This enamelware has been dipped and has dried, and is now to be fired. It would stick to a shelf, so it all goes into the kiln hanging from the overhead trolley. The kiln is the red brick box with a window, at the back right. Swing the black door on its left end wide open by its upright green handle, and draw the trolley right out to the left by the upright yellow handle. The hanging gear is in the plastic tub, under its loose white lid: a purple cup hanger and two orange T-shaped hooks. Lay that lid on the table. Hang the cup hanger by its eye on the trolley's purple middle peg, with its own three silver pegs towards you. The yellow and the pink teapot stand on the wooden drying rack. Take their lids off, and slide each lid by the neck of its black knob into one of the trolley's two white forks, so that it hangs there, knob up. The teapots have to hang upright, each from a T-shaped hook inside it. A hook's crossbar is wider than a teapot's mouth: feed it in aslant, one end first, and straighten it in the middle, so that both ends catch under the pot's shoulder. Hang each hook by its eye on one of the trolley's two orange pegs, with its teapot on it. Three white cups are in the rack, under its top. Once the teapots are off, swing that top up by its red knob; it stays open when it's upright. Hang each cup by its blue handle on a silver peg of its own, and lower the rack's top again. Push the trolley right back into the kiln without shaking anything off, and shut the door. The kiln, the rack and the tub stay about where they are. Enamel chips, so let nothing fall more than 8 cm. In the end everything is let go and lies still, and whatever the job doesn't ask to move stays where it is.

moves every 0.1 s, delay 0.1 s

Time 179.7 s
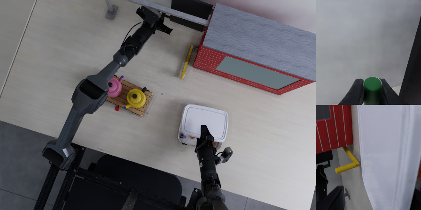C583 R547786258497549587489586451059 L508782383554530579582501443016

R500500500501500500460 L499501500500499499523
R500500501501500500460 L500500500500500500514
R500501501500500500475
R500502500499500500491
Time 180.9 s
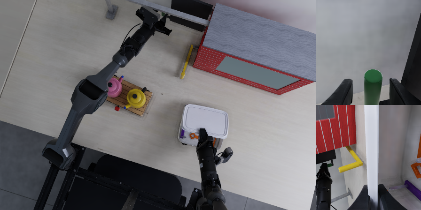C583 R547783258497549587488586451007 L506783379554532578582500443038

R534469499500513500494 L494487453495503503500
R554483498500521500494 L508490437489506508500
R568496497500526501494 L521495425485510512500
R574503496501528501494 L526502416482512515500
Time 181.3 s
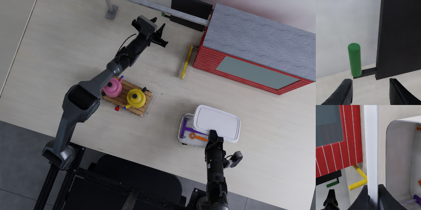C583 R559778256511552585481585450007 L505780365555540573580501440038

R576505497502529501494 L525507414481513517500
R573504499503526501494 L523510414481514517500
R571502500504525500494 L522510414482515518500
R552505502504518500494 L522511416483515517500
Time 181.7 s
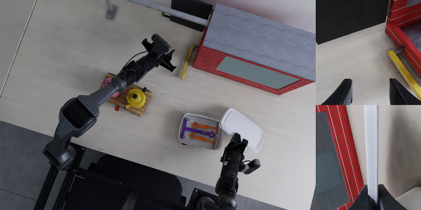C583 R586785252539556573463582457007 L515779334556564552567501426038

R534508504505511499494 L522512418484515517500
R518511504505506498494 L524523448489511512500
R510511505505503498494 L526532477494506507500
R506504504505502498494 L523533498497503503500
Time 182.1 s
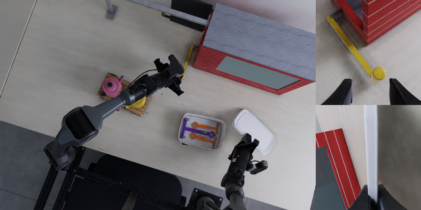C583 R593790252544556570460582460007 L524783315553577537556501417038

R504499502504502499494 L516533506497500503500
R503498500502502500494 L510520504
R502498500 L505508502
R502498500 L501502500
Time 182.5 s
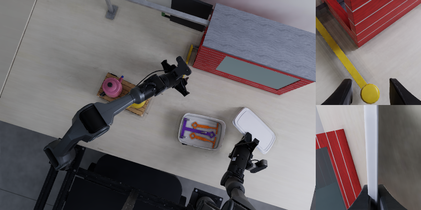C583 R594791253545554571461584462007 L529793316551578535555501417038

R502498500
R502498500 L498503498
R501498500 L498503498
L498503498
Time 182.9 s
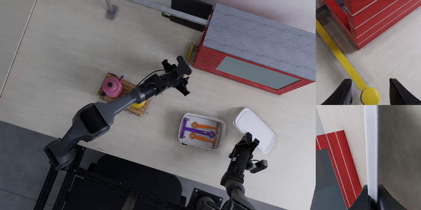C583 R594791253546554571460584462007 L529792317551578535555500417038

L499502499
hold
hold
hold
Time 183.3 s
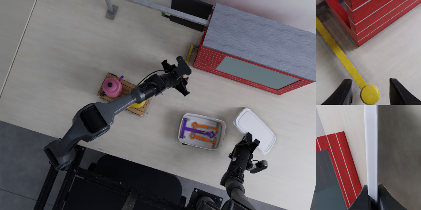C583 R595791253546554571459584463007 L529793316551579534556500417038

hold
hold
R498509498498500502516 L500500500500500500472
R497519497496500504516 L500500500500500500472
R494525491492501507511 L500500500500500500485
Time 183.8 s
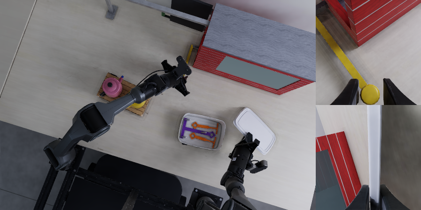C583 R595793252546555570458583462020 L528793317550579534556500417016

R491527487490501509500 L501500499500500499494
R486520479487502511500 L488500505500498499494
R482514472485502513500 L474501511500495500495
R483496473486501511500 L454502516500492500504
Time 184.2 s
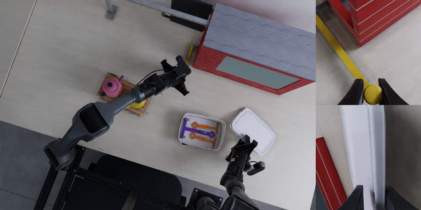C583 R592798249542564564451576456021 L527793317551579535556500417016

R486481477487500508500 L438502522499488500500
R492475482484490498500 L429502525499486500500
R497474487481481489500 L426502526499486500500
R502477489478473481500 L425502527499485500500
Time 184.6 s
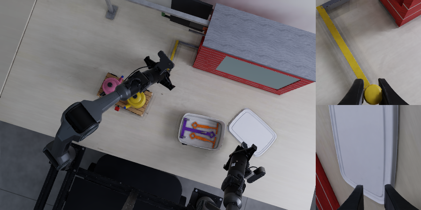C583 R588790242537575555452566442021 L507793324546579541567500425016

R505480490477468477500 L425502526499484500500
R507482490477467476500 L424501526500483500500
R507482491477466476500 L424501527500482500500
R506482492477465478500 L424501527500481500500
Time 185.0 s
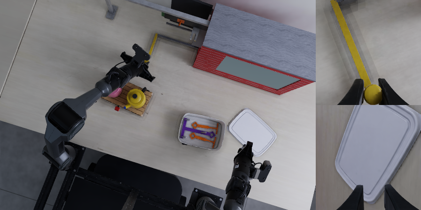C583 R590784240537578551489558419021 L486793331539579547577500436016

R506481492477465479500 L424501526500481500500
R506481492477465480500 L424501526500481499500
R506481492477465481500 L423501527500481499500
R506481492477465482500 L424500526501481500500
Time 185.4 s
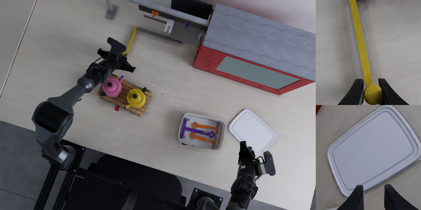C583 R591778239537581546534535413021 L463793339529580553588500452016

R505481491477465483500 L426500526501481499500
R505483492480469486500 L436500522501482499500
R504485492482473488500 L445500519501486499500
R503490494488483493500 L459500514501488499500
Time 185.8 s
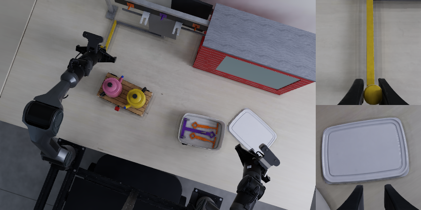C583 R593773238534584542568508427021 L442793346518580558595500470016

R502494495493491496500 L467500512501491500500
R502497496497497498500 L473500510501492499500
R502498497 L475500509501493499500
R502498497 L481500507501495500500
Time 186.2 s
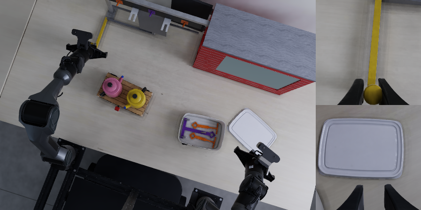C583 R593771237534585540576501435021 L432793349513580559598500478016

R502498497 L487500505501496500500
R501498498 L492500503
R501498499 L494500503
R500498499 L494500503
